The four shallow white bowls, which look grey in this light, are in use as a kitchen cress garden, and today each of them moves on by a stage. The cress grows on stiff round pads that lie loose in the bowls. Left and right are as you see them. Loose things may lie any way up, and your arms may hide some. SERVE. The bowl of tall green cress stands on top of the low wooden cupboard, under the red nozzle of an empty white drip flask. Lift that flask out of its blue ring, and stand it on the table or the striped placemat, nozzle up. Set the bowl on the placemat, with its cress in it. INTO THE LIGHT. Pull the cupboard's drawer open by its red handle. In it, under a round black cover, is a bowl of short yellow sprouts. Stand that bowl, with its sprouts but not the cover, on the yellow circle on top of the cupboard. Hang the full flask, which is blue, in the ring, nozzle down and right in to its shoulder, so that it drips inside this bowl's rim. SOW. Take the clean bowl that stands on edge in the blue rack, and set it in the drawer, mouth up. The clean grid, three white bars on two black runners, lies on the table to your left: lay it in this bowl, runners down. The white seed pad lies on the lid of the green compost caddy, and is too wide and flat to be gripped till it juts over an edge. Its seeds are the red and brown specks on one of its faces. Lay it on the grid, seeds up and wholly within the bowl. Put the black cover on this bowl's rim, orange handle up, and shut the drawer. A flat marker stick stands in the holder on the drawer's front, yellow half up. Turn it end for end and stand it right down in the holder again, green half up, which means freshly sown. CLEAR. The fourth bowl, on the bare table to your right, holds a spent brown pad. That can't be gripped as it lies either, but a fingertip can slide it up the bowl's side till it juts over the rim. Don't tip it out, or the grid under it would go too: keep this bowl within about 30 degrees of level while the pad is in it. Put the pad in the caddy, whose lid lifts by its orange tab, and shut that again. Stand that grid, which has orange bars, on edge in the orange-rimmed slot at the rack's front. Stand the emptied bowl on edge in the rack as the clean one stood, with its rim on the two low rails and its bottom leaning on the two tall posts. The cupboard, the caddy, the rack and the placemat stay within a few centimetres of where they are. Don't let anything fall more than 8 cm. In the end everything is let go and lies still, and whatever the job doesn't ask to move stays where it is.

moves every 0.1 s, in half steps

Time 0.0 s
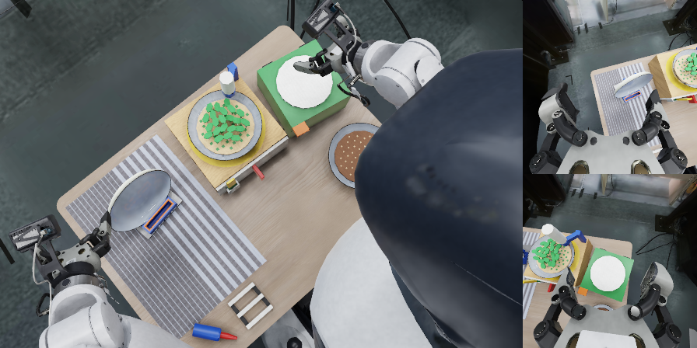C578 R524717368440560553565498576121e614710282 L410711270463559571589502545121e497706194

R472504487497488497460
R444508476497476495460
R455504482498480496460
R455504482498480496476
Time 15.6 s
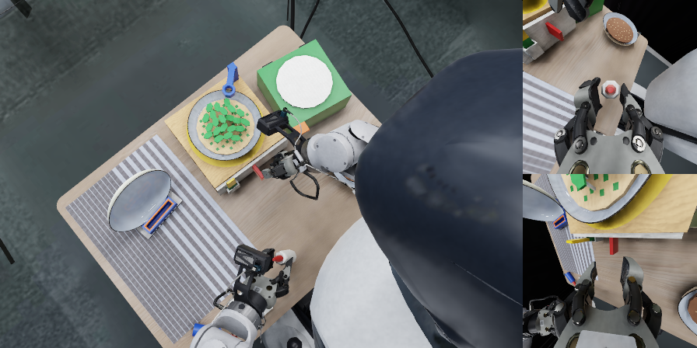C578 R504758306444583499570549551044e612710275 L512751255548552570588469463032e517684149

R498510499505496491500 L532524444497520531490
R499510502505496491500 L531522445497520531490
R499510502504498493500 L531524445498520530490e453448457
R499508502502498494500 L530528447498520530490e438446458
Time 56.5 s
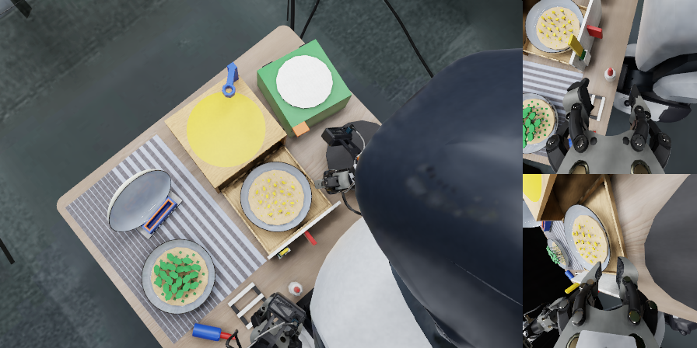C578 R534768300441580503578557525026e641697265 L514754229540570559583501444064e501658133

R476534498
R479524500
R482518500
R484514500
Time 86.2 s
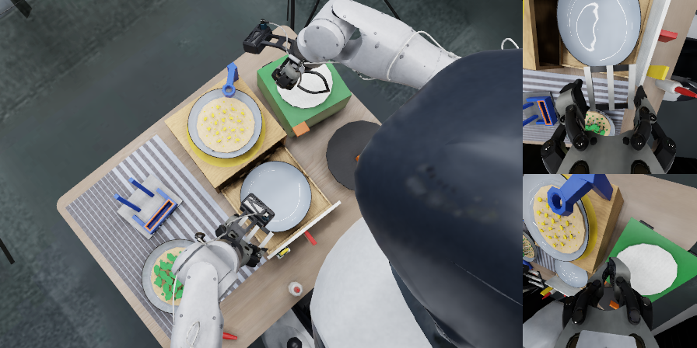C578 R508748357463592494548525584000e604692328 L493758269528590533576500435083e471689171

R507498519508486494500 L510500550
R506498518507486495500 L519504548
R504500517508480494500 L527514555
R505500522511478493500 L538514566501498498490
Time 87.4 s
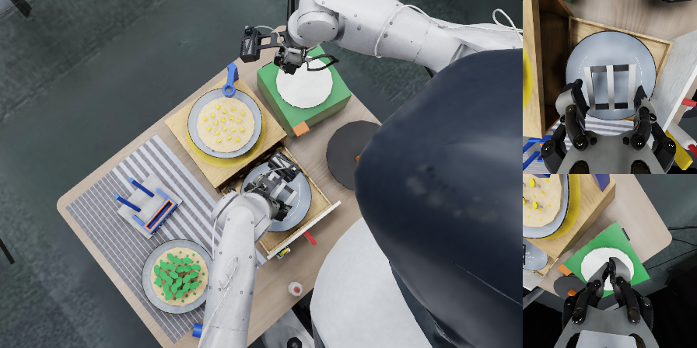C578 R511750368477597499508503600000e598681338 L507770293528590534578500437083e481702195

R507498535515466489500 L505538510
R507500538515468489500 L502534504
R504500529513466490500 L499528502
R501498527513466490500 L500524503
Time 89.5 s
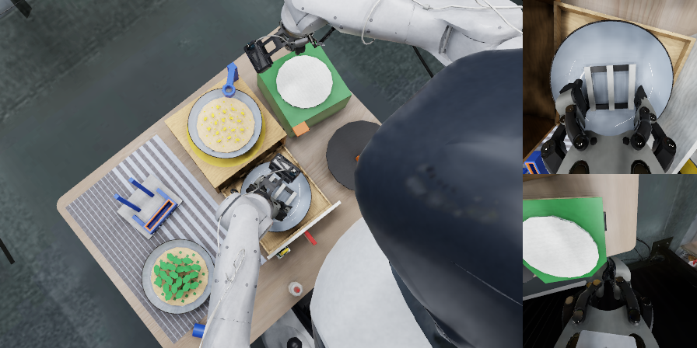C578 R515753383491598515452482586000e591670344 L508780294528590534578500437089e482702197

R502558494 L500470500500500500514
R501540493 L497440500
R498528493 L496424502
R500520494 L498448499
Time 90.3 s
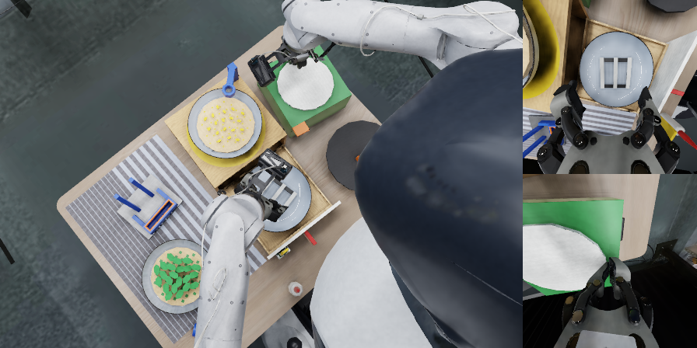C578 R517761379492599514451484586000e591672343 L502759291526589537582500442097e479700190

R513500482 L444470470504482498500
R514502478 L434474467504480498500
R511504483 L459482478503488500500
R510504485 L456482478503488500500e500490466
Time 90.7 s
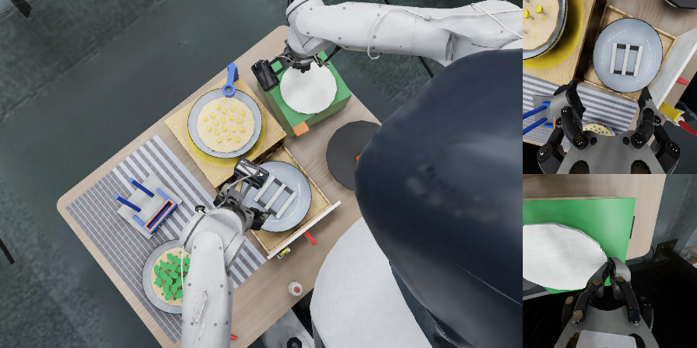C578 R519761376492599514451484586000e595672343 L491755287522588542588501452097e476697182

R509502484 L450474473504484498500
R511502481 L435472465504480498500
R507504485 L457482476501486498500
R508504488 L457482476501486498500
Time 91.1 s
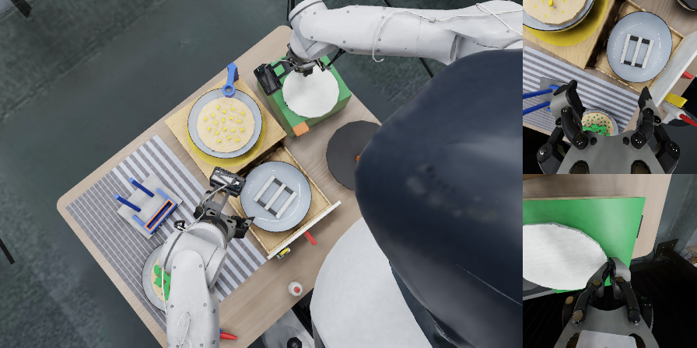C578 R520761374492599514451484586000e597672343 L481750282519586547592501462097e475693174

R508502488 L450476473504484498500
R509502487 L434472467506482500500
R506502490 L455482475503488500500
R506504490 L455482475503486500500
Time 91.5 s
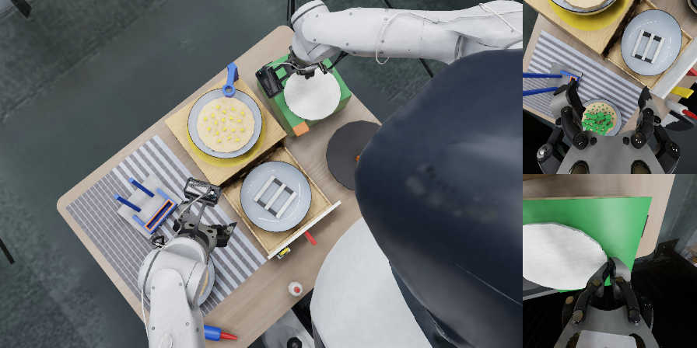C578 R521761372492599514451484586000e598672343 L471746277514585551596501472097e474689168

R505504491 L450476473504484498500
R506504490 L438474468504482498500
R505502491 L456480478501486498500
R504502493 L464484480501488498500e507492482
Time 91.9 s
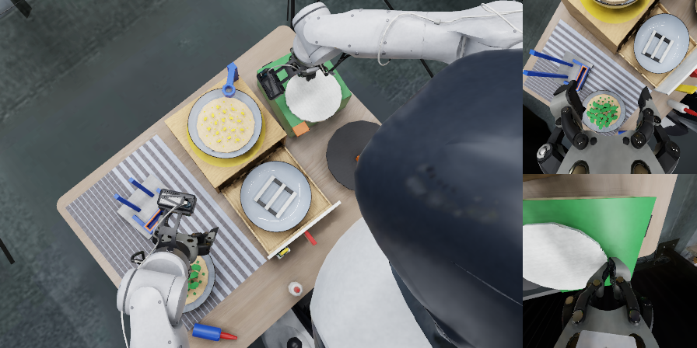C578 R521761371492599514451484585000e599672343 L461741273509583555598500483097e473685162

R502502494 L469484481503490500500e509494484
R501502496 L470488483503492500500
R503502497 L478490486501494498500
R503504497 L481492489500494500500
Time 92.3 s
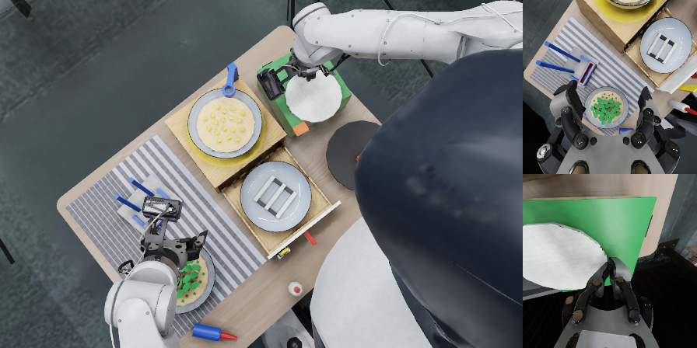C578 R522761371492599514451484586000e599672343 L456738270507582557599500488097e474684160

R501504496 L482494490
R501502496 L487494491500496500500
R501502496 L488494490
R501502496 L489496491501496498500
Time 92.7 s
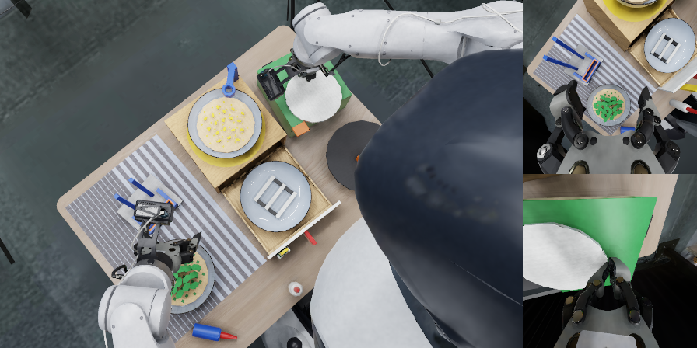C578 R522761371492599514451484586000e599672343 L453737269505582557600500491097e474683159

R501502496 L488494492
R501502496 L492496494500496500500
R503502497 L494500495
hold
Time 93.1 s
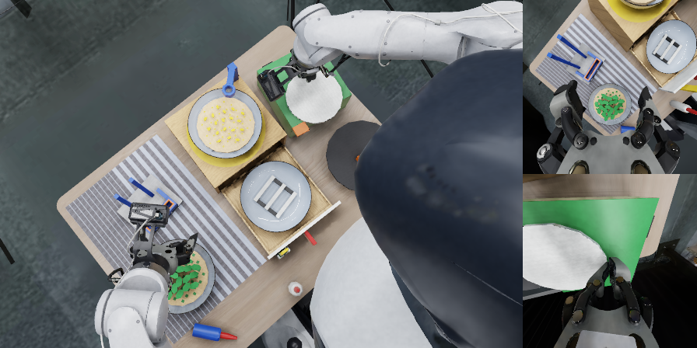C578 R522761370492599514451484586000e600672343 L451737268504582558600500493097e474682158

hold
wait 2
R503474497499504504500
R504448493495510509500
R505452494492518519500
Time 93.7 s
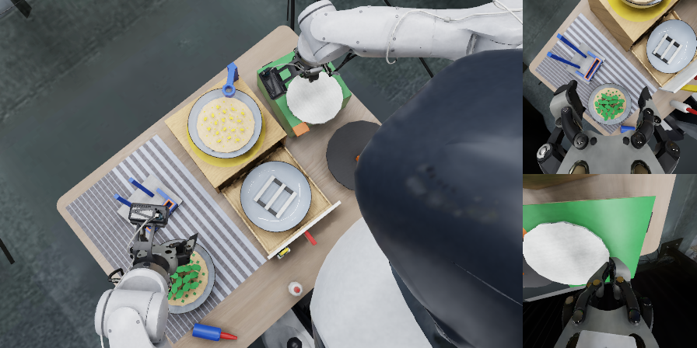C578 R522756368488599511456484588000e604671344 L451737268504582558600500493097e474682158

R507468495489524525500
R516486487488526524500
R516490485488526524500
R516492485486526525500
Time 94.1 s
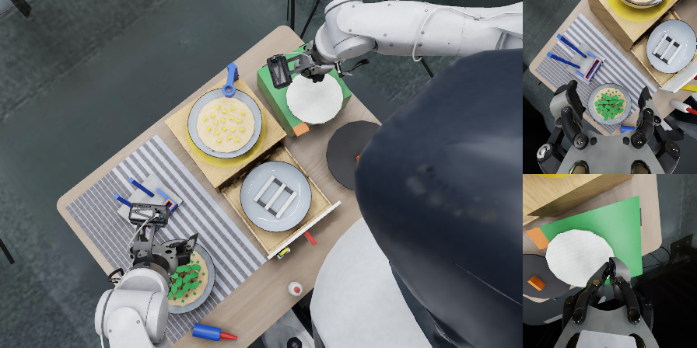C578 R524752365472596506476487596000e615670343 L451737268504582558600500493097e475682158

R516492487486526525500
R518494489488526524500
R517494486488526524500
R517494486486526525500
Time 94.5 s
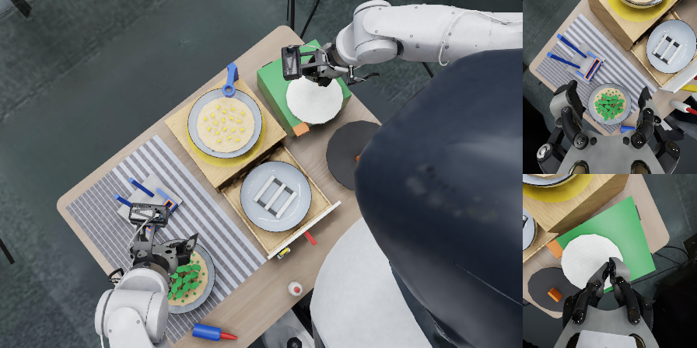C578 R526751362456590504496494600000e626668340 L451737268504582558600500493097e475682158

R517492486486526525500
R519494487488526524500
R519494484486526522500
R519496484486526522500
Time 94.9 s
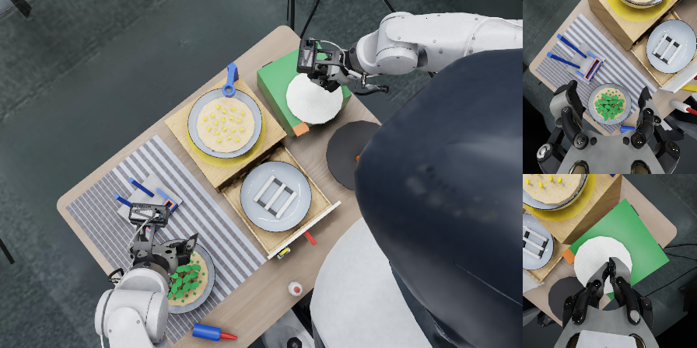C578 R528749359441581505515505599000e636665336 L451737268504582558600500493097e475682158

R516496485486526522500
R517498483486526522500
R517496483486526522500
R520498483485526521500
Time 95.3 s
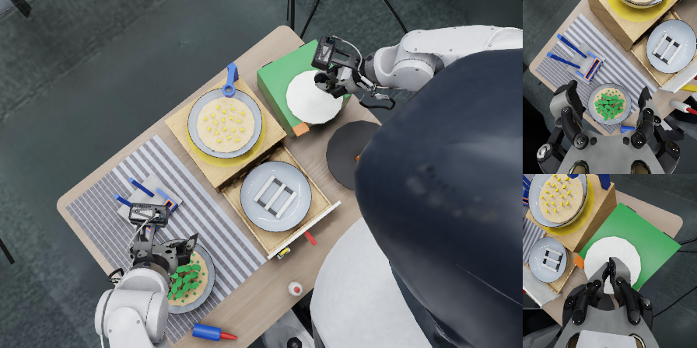C578 R531748356429570510532519593000e642663333 L451737268504582558600500493097e475682158

R518500482483526523500e527496481
R517500483483526523500e524498481
R518502482485526521500
R518504482485526521500
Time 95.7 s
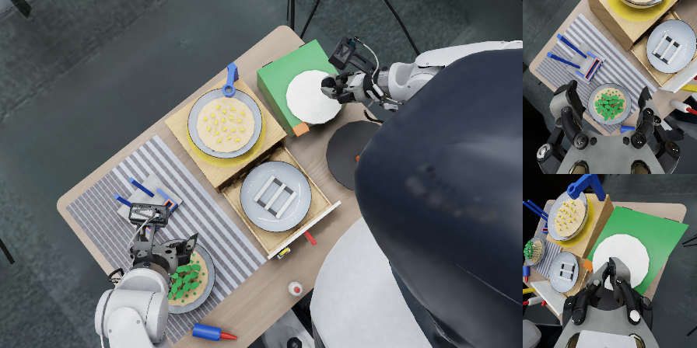C578 R534747353421559517544536582000e646662330 L451737268504582558600500493097e475682158

R518504479482526521500
R518506476482524521500
R515504476482524521500
R517506477482526521500
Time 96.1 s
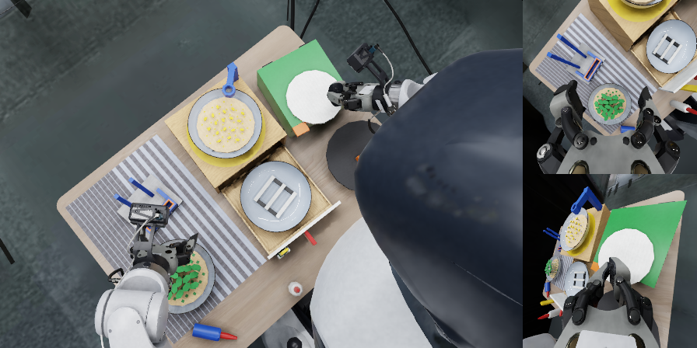C578 R538747350416548526552553567000e648662327 L451737268504582558600500493097e475682158

R515506476482526521500
R513508472479524522500
R512506474479524522500
R514508475482524521500
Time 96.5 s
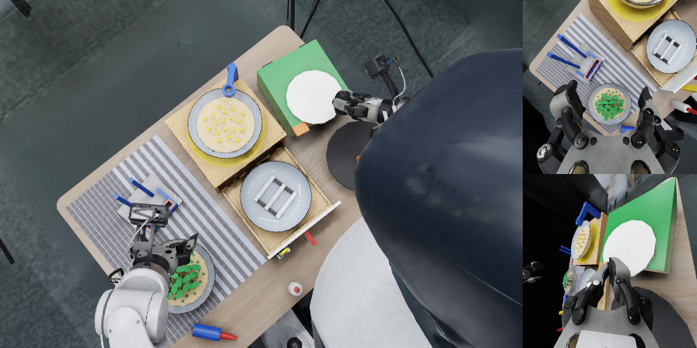C578 R541748347415539536553569550000e649665325 L451737268504582558600500493097e475682158

R514508475481524523500
R514510475479526522500
R514510478479526522500
R514510475479524522500
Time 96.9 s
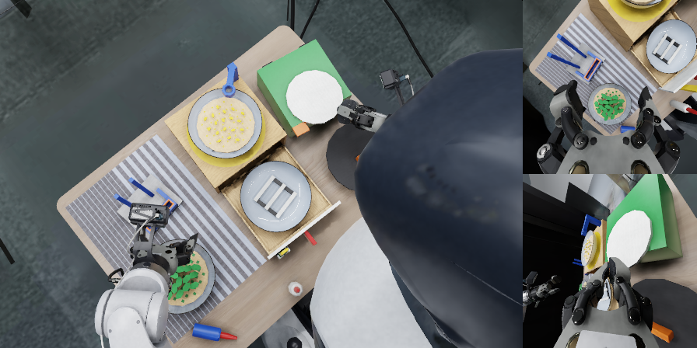C578 R544749343417531547548583530000e649670322 L451737268504582558600500493097e475682158

R515510476480524520500
R514510478479526522500
R513510479479526522500
R510514482479526522534
